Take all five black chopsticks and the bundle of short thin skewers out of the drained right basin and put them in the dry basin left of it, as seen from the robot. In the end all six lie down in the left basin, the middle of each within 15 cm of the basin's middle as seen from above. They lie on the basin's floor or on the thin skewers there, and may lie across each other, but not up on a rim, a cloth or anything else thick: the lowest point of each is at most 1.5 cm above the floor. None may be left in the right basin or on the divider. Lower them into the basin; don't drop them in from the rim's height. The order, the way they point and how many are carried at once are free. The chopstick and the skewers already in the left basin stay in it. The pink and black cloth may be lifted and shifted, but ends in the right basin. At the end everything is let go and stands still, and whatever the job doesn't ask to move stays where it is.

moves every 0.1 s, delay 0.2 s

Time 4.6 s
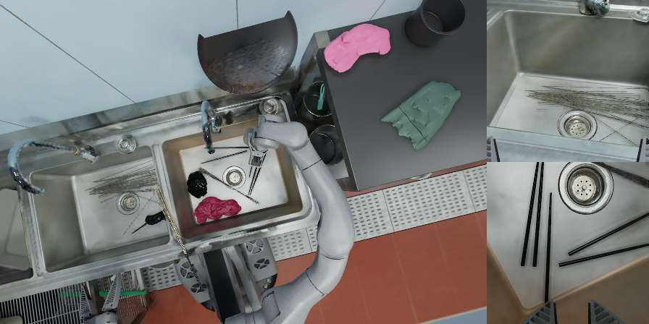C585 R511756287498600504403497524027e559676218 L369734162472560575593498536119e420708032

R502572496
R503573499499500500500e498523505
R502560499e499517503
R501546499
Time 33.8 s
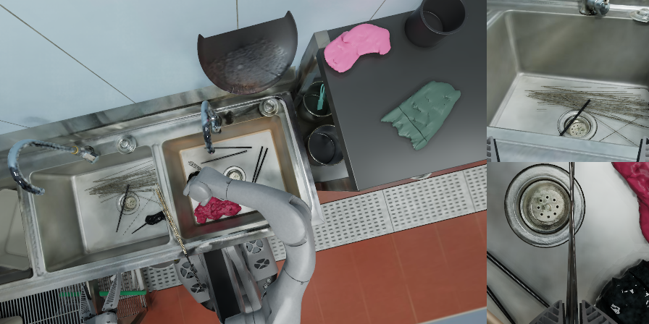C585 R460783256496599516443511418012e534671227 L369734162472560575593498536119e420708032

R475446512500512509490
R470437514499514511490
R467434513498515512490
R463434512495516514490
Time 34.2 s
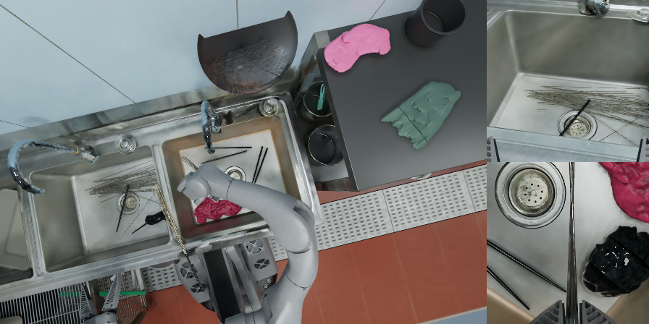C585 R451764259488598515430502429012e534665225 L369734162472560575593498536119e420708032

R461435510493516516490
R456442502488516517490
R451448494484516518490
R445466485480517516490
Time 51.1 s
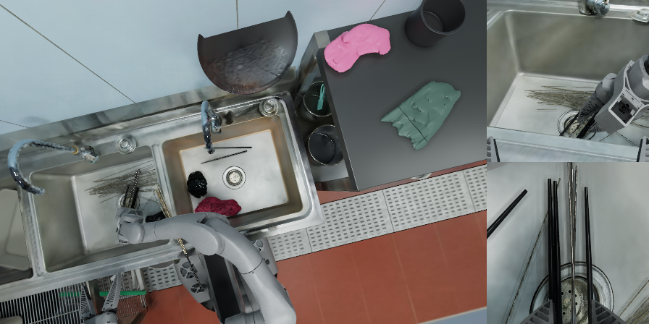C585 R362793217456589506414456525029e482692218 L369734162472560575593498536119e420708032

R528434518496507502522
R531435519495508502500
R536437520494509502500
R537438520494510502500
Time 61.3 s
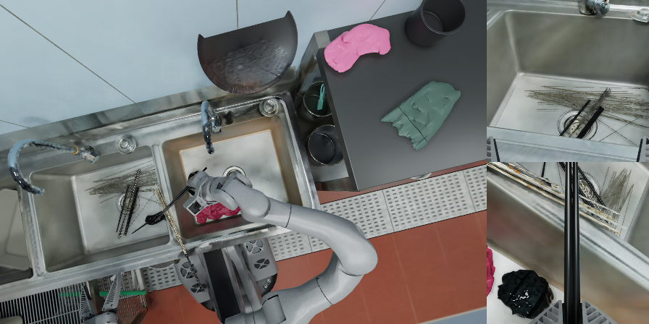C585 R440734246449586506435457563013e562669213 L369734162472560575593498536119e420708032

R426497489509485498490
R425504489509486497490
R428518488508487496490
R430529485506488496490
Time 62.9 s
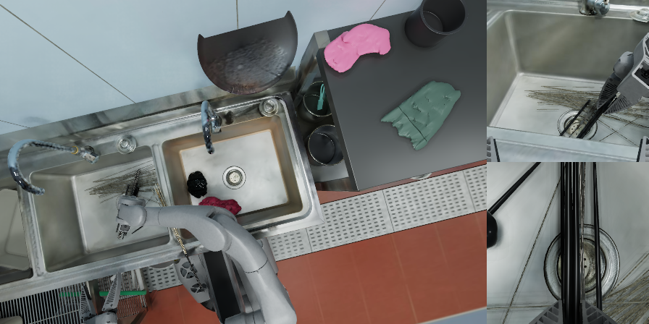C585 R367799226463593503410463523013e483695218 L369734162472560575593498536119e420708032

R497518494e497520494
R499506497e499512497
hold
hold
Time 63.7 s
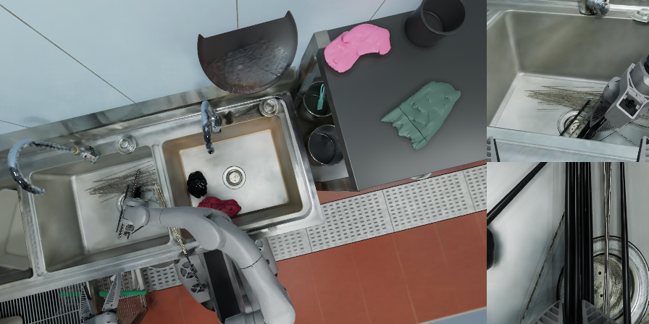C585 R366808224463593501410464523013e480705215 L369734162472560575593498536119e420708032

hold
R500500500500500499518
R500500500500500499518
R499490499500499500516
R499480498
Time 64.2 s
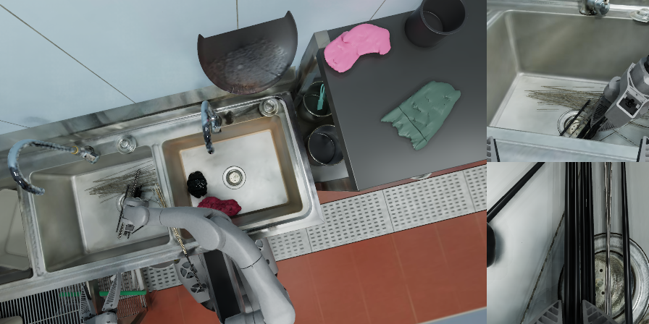C585 R366808224464593502410464523026e480704216 L369734162472560575593498536119e420708032

R500460501500500501500
R501446503499500502500e512473512
R503436506500500502516e516468513
R507434509500500502516
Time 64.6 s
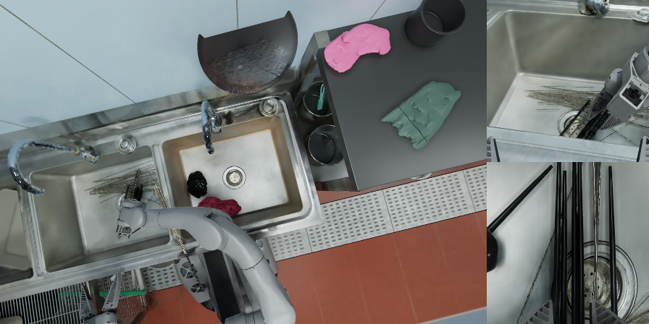C585 R366795222463593499410464523029e482697218 L369734162472560575593498536119e420708032

R509431507500500501509
R510430507
R509433505502501500500
R509437505
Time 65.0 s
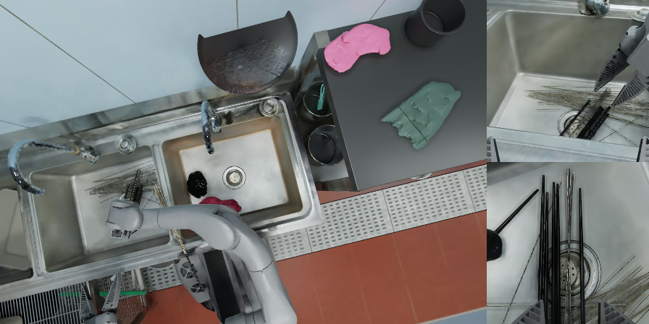C585 R370769223462593498410463522044e487684221 L369734162472560575593498536119e420708032

R507449503
R505460503502501500500
R504472501
R503478500
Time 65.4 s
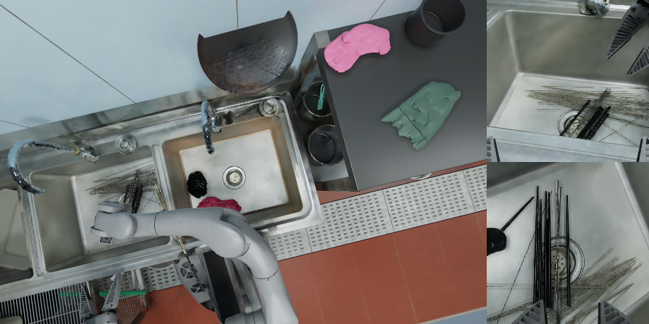C585 R373749224462593501410463523044e490673221 L369734162472560575593498536119e420708032

R502488500
R500494500e501491498
R500497500e500493498
R499496500
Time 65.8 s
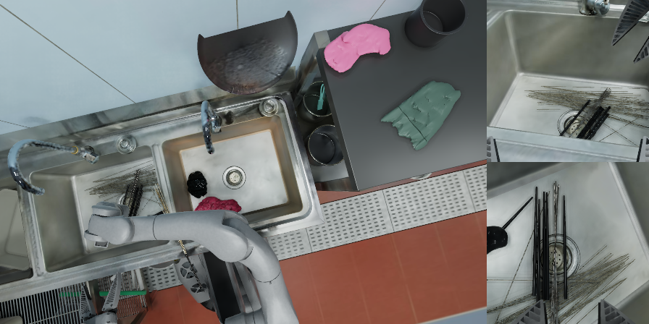C585 R374744224463593501410464524044e491670220 L369734162472560575593498536119e420708032

R499498498
R499498498
R499498498
R499499498
R499499498
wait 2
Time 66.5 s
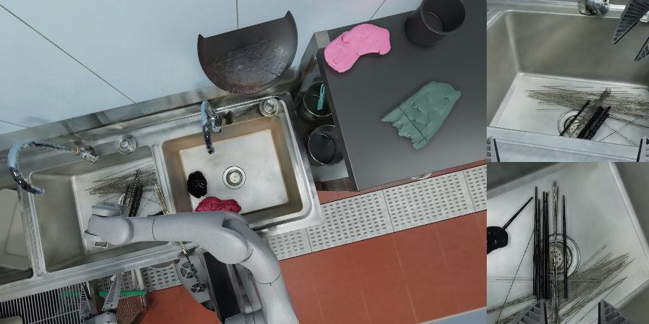C585 R374744225463593502410463523044e491668220 L369734162472560575593498536119e420708032

hold
hold
hold
hold
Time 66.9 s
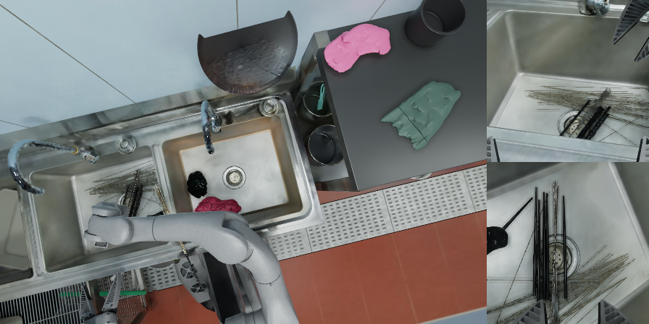C585 R374744224462593502410463523044e491668220 L369734162472560575593498536119e420708032

hold
hold
hold
hold
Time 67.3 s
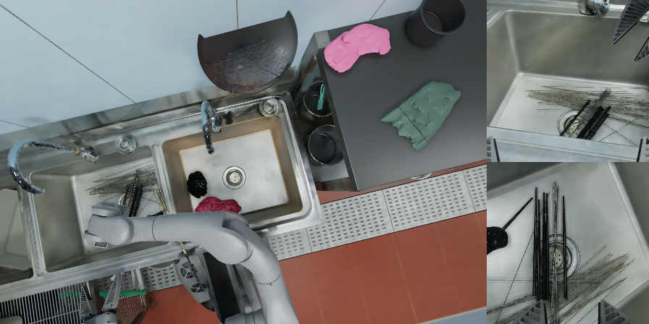C585 R374744224462593502410463523044e491668220 L369734162472560575593498536119e420708032

hold
hold
hold
hold
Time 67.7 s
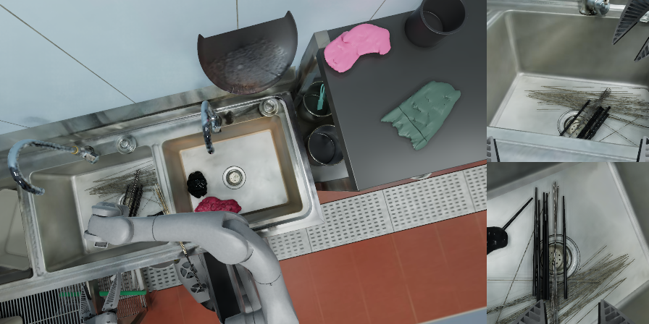C585 R374744224462593502410463523044e491668220 L369734162472560575593498536119e420708032

done
